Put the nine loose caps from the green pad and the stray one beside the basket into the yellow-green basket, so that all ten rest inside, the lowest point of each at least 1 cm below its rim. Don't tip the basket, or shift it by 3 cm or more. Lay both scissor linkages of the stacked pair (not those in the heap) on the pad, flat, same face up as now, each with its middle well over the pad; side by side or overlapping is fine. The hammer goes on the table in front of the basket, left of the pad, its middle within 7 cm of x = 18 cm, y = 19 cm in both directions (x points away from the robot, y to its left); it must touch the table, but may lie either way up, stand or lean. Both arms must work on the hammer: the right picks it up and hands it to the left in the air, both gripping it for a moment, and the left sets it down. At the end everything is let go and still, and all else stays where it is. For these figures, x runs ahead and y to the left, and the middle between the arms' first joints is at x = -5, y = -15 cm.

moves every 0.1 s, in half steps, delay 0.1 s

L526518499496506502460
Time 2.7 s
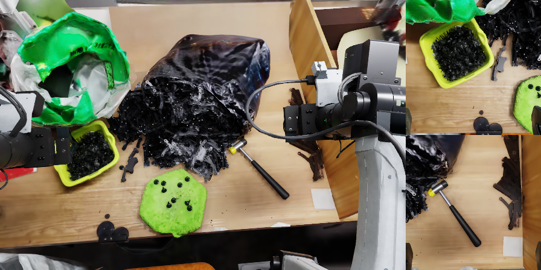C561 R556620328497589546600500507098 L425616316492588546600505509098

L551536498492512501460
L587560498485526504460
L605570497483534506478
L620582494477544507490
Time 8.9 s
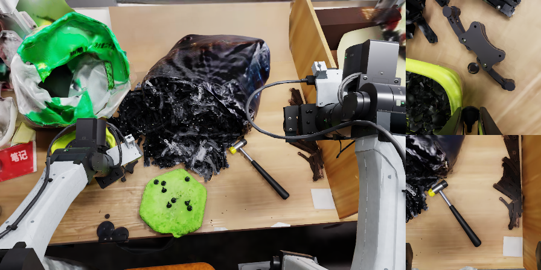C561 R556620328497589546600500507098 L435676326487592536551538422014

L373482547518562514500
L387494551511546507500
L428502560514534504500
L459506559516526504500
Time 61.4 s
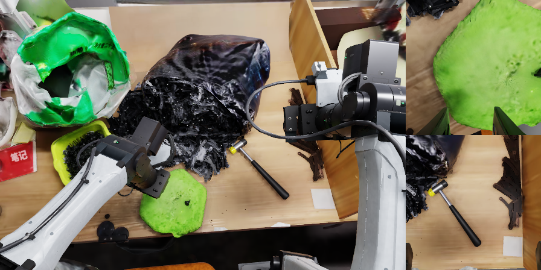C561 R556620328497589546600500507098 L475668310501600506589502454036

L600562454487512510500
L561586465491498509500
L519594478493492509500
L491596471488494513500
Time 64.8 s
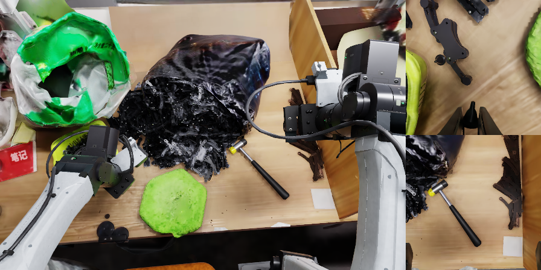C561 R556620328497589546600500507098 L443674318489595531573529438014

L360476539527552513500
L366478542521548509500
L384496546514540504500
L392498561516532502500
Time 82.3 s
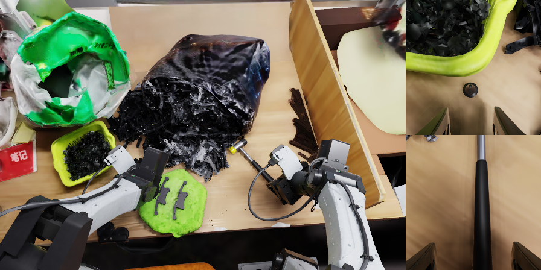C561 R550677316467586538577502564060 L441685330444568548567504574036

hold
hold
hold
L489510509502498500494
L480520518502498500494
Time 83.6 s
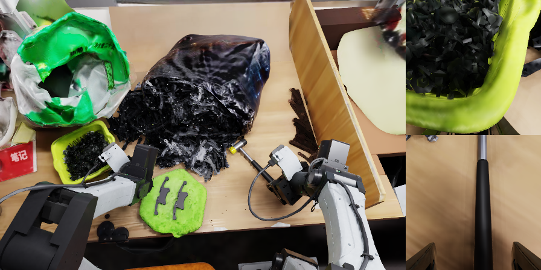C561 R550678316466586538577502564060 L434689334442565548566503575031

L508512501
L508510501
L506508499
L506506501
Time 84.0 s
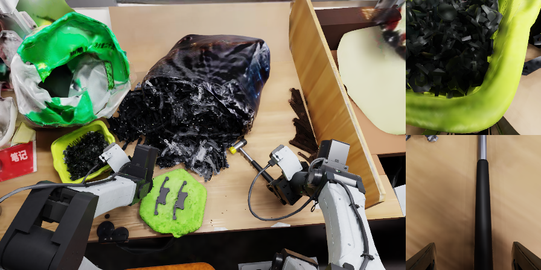C561 R550678316466586538577502564060 L434690334442566548566504575031

L506506501
L506506501
L506506501
L506506499
L504504498
L502504498
L502504498
L502504498
L502504498
L502504498
L502504498
L502504500
L502504500
L502504500
L502504500
L502504500498500498482
L502504498498500498482
L502504498498500498491
L502504500
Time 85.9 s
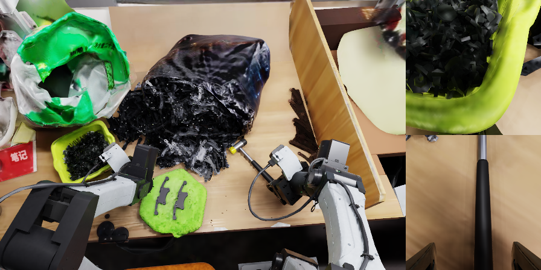C561 R550678316466586538577502564060 L434690335442565548566504575014

L502504500
L502504498
L504504498
L504504498
L502504500
hold
L502504498
L504504498
L504504498
L502504500
L502504500
L502504498
L504504498
L504504498
L502504498
R503522504 L515482478
R505544509500502500500 L530462455498500496500
R501566506 L540418452510494469500
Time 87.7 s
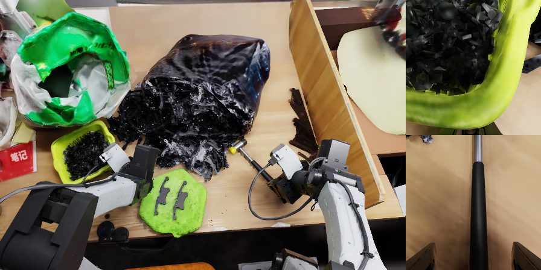C561 R551679318467586540577500564060 L435690332442567546567507574014

R498574504494504503500 L541378465525482443500
R496564503494504503500 L514356500542472422500
R494554499494504503500 L494356530547468413500
R495532495494502501500 L449394552543468411500
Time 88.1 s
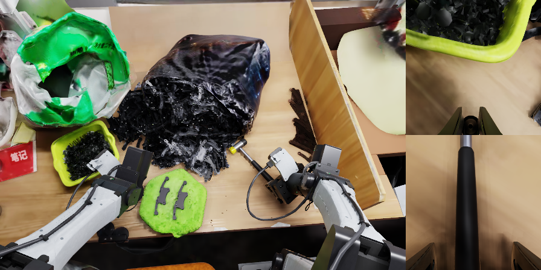C561 R552689321467586540578500563060 L440680323458580542565494576014

R493516493 L424430559537474410500
R493506495 L397462572529484431500
R493504495 L383472584524498453500
R491504495 L378484590521506476500
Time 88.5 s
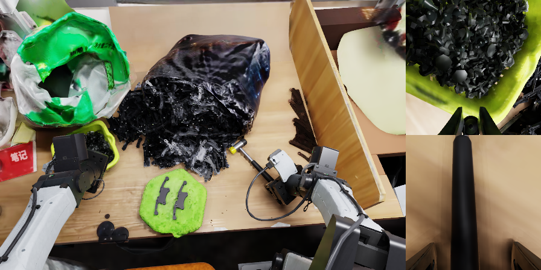C561 R552692321468586540579501562060 L420673329490587549532456584014

R491504495 L376488588519510494500
R493504495 L413500572516510504500
R496502498 L441512557515508512500
L465498536510504513500
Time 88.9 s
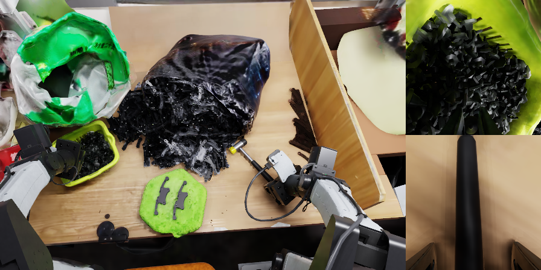C561 R551692320468586539579502562060 L405679340501585552527450582014

L471482523508498513500
L470470514506494513500
L468468514506494513500
L468468514508494513500
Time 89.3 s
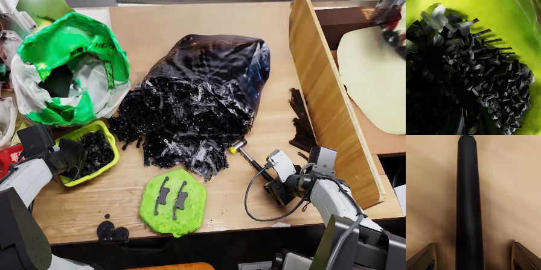C561 R551692320468586539579502562060 L405683342504584553530448580014

L466466514508492515500
L470468512506492513500
L477472509505494511500
L481478506505496509500
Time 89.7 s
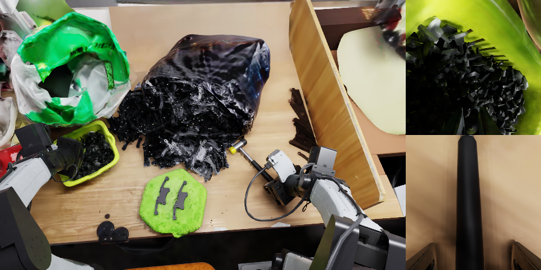C561 R551692320468586539579502562060 L403681344502584555531447579014

L490484501503496506500
L494488501
L498492502
hold
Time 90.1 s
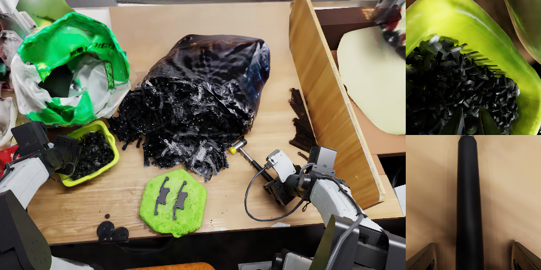C561 R551692320467586539579502562060 L401679344498583556531447579014

hold
hold
hold
R500500498500500500460 L502500500500502500539
R500502498500500500460 L504500500500502498539
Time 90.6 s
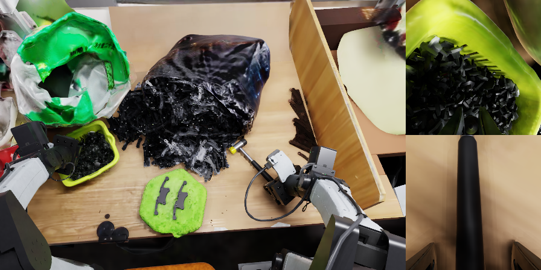C561 R551692320467586539579502562050 L401678344497583556531447579024

R500500500500500500461 L502500500500502498518
R500500500502500500478
R500500500502500500479
R500500500500500500479
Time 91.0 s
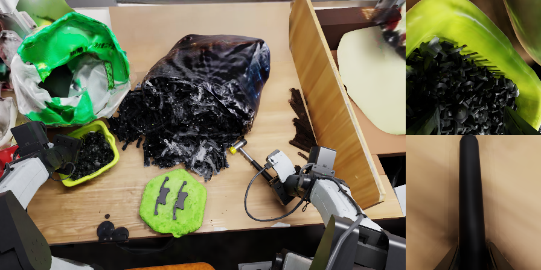C561 R551692320467586538579502562022 L401678344497583556531447579052

L503480494
L503460490
L521426478502504502500
L538404470502506504500
R501468490 L585416462495514505500
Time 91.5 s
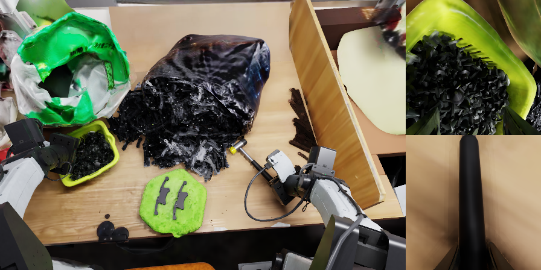C561 R551692320467586538579502562022 L402673342498584555531448580052

R503436478 L623438463487520508500
R507384473 L650468462471524511500
R516342488517498496490 L647482464460520513500
R478332511529490493490 L641484471450516514500
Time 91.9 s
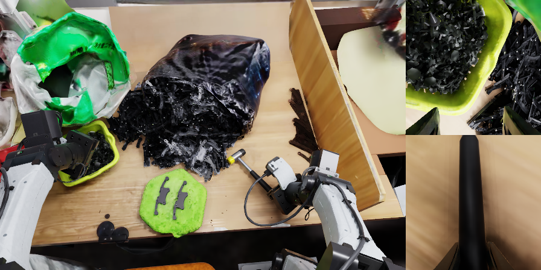C561 R549686309465590527579513560022 L425660334504589545545458579052

R433346518533482496490 L636486476444512515500
R377402515522472501490 L629496485444506513500
R349446518516470504490 L624502489448502512500
R336474520509474505490 L610506493461494509500
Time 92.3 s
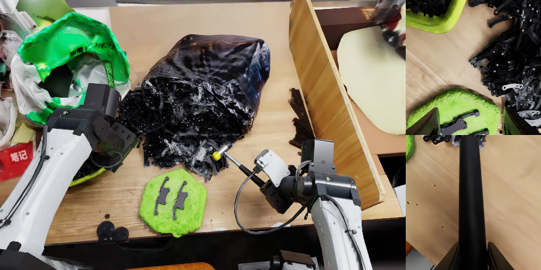C561 R536668308464588530569503573022 L451655330504599514559486579052

R337488518505480507490 L599508496469490506500
R343496513499492506490 L571522497477488505500
R349494516499500506490 L549534496481488504500
R379462521503508506490 L525534493485490504500
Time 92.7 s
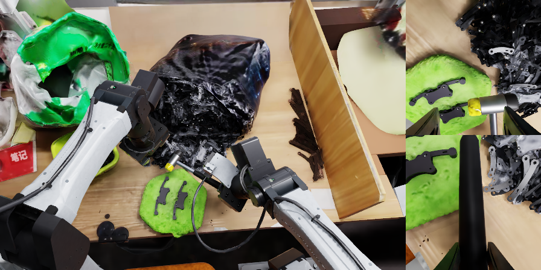C561 R510670308459588524553501585022 L466654330502600502560497580052

R399426532507514507490 L513528490488492503500
R437402539513514510490 L509520489490494503500
R461398536513512512490 L507520489490496503500
R482422528513510510490 L507520491492498503500
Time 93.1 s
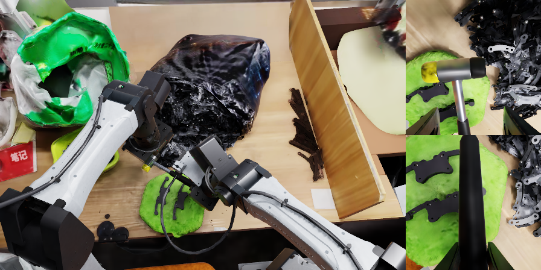C561 R494667308461590521553503585022 L468656331502600500558499582052

R483440526513506510490 L507520491492498503500
R483452522511502509490 L507518491492498503500
R483452520511500511490 L503514492494498501500
R481452522513500512490 L500508496
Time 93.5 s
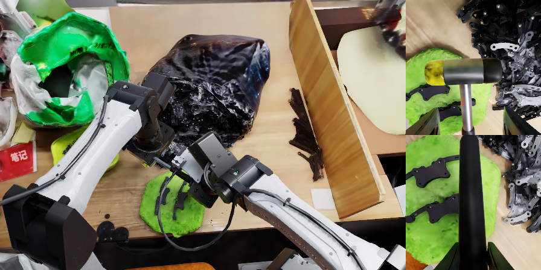C561 R494665308463590522556503583022 L469658330501600497557502582052

R481452522513500512490 L498504498
R484458518511500509490 L498504498
R488470513507500507490 L498504498
R495484505505500505490 L498504496
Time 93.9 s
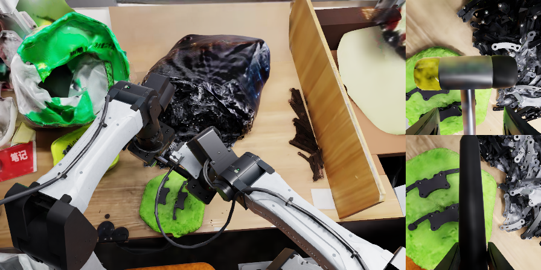C561 R492661310460588525556501583022 L469658330501600496557503582052

R498492502 L498504496
R500494500 L498504496
L498502496
hold
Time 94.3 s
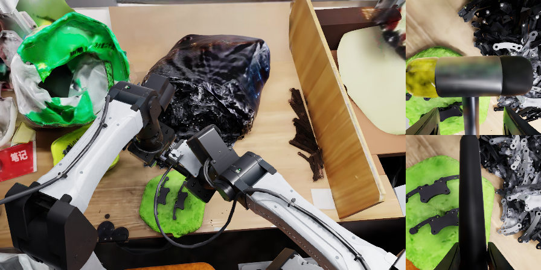C561 R492659311458587527556501583022 L469659329500600496557503582052

hold
hold
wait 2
L500496502500500500460
L502494502500500500460
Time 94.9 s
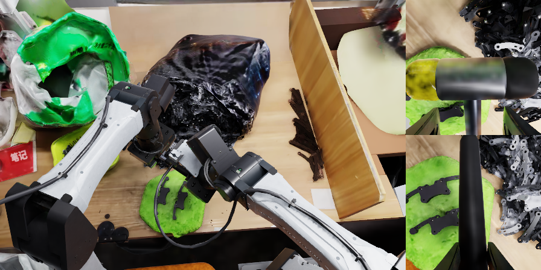C561 R492659311458587527556501583022 L469659329500600495557504582042

L502494504500500500470
L502492504500500500488
L502492504500502500490
L501492506500502500490
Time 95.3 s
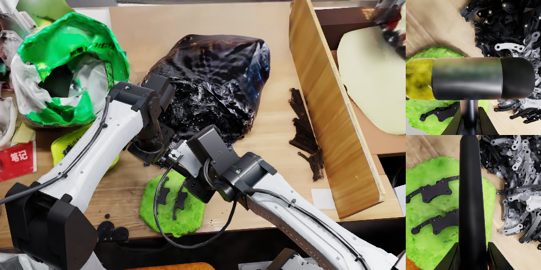C561 R492659311458587527555501583022 L469659329500600495556504583011

L501494506500502500490
L501494506
L503494506
R502504500 L503494506
R502504500 L503496504
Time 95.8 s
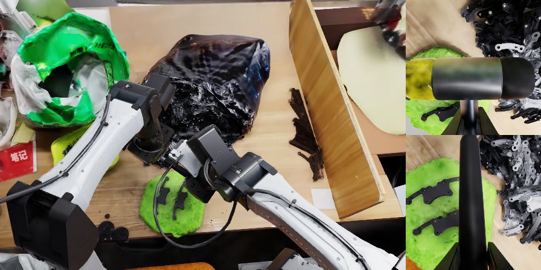C561 R491658311457586527556502583022 L469659329499600495556505583011

R504506500 L502496504
R502504500 L502498502
R502506500 L502498502
R502506498
R502506498
R502504500
R502504500
R502504498
R511486493498498498534
R522468487498498498534
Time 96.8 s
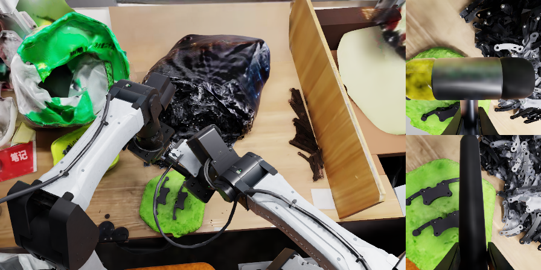C561 R492658311457586527556502583026 L469658330499600495556505582011

R537438480500500500525
R546412485503502506500
R565418494503514508500 L479502491
R579436499503522508500 L460506481
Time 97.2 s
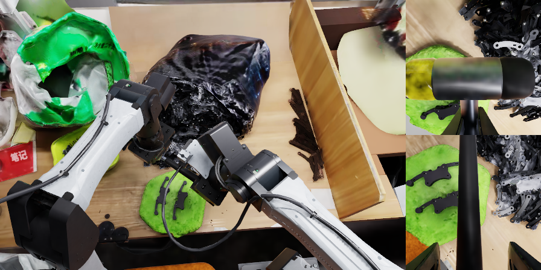C561 R500650308461588527556499583055 L469658330501600494556504582011

R579456499499526508500 L425512457500494502490
R572464501497526510500 L393514439502486500490
R554470501497518510500 L368514426504466500490
R542474499497512510500 L359516418504450502490
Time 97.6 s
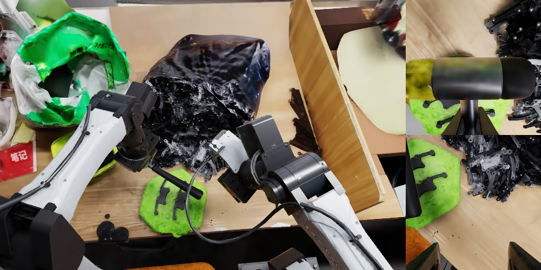C561 R516644309466587535568497573055 L457661323501600494550505586011

R517480496497504510500 L357522418500434502490
R498484496497500510500 L361526421500424502490
R489488495497500510500 L360530423500418502490
R489490495495502509500 L360530423500418502490
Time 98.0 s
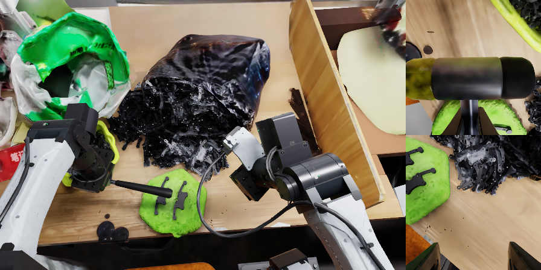C561 R521642310467587536570497571055 L435663313503600496522504598011

R491492495495502509500 L358532424498428502490
R491492495495502509500 L360534427498440502490
R491494495495502509500 L373548436498466500490
R494496497495502507500 L388566444496488500490
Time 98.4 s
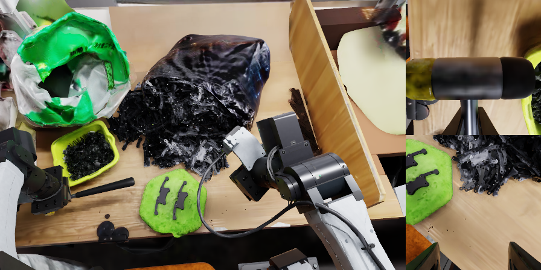C561 R520641309465587536570498572055 L406667300503600500472501596011

R496500498498504504500 L426590465492504497490
L458604479491510495490
L485598488491510495490
L495590487491508495490
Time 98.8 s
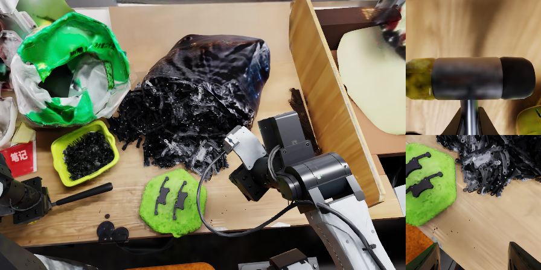C561 R520641309464586535571501571055 L391679298502600501469500595011

L500570486493504495490
L502558484493502495490
L506540481493500495490
L509526479494500497490
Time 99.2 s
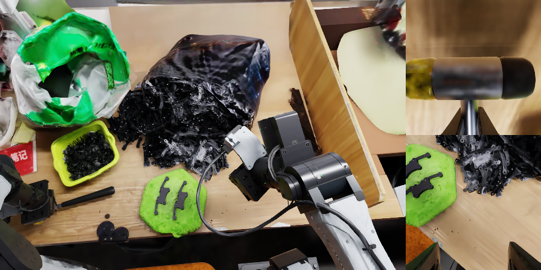C561 R520641309464586535571502570055 L389688299503600500471501596011

L509518479
L509516479
L508516481
L509516479
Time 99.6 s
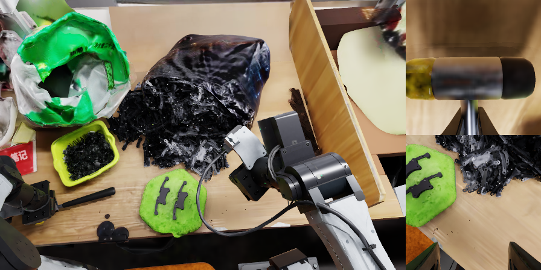C561 R520641309464586535571501570055 L389690299504600499471502596011

L506510483
L501504490
hold
hold
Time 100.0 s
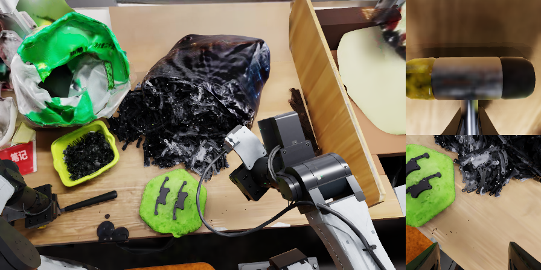C561 R520640309464586536571501570055 L390691297505600498471504596011

hold
hold
L498498500500500502538
L498498500500500502538
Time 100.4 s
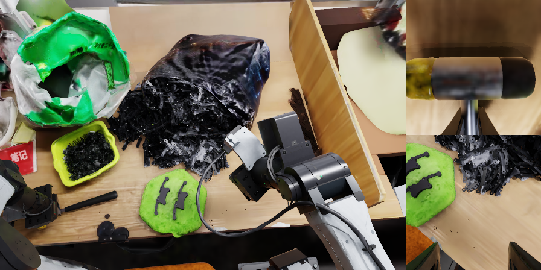C561 R520641309464586535571501570055 L390692297505600498471504596017

L498498500500500500525
hold
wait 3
L500478500
L500458500
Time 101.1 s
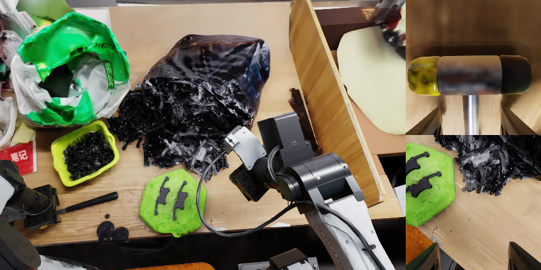C561 R520641309464587535571501570055 L390691296505600497471504596048

L495424505
L488398515505500505500
L486396516505500507500
L486404516505500507500
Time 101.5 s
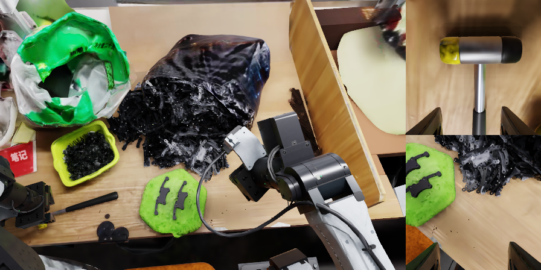C561 R520641309464587535571501570055 L391680295506600496471506596048

L488440513
L491470511
L495488507
L497492506
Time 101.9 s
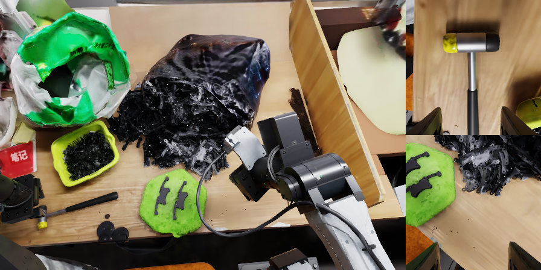C561 R520641309464587535571501570055 L390671296504600498471504596048

L497492506
L497492506
L497494506
L498496504
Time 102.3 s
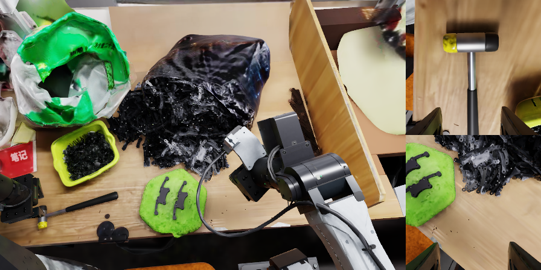C561 R520641309464587535571501570055 L390670297504600498471503596048

hold
hold
hold
hold
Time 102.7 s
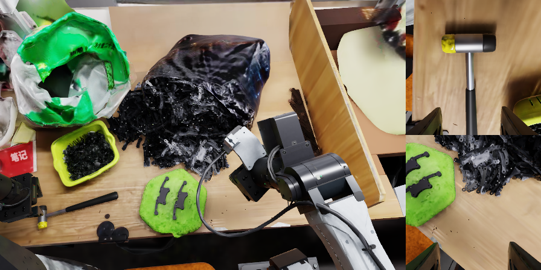C561 R520641309464587535571501570055 L389670297504600498471503596048

hold
hold
hold
hold
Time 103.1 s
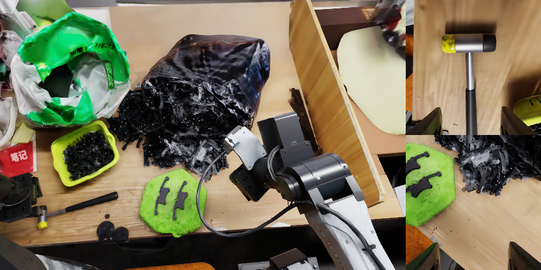C561 R520641309464587535571501570055 L389670297504600498471503596048

hold
hold
hold
hold
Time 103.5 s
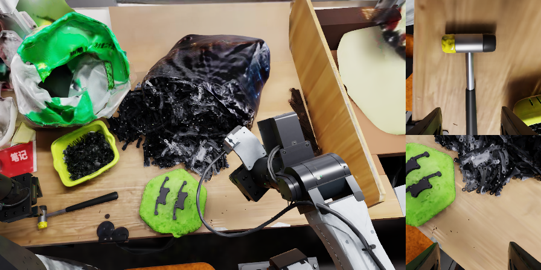C561 R520641309464587535571501570055 L389670297504600498471503596048

hold
hold
hold
hold
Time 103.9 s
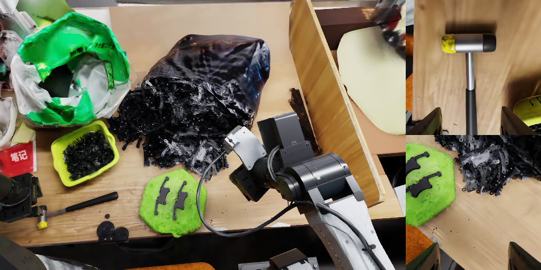C561 R520641309464587535571501570055 L389670297504600498471503596048

done
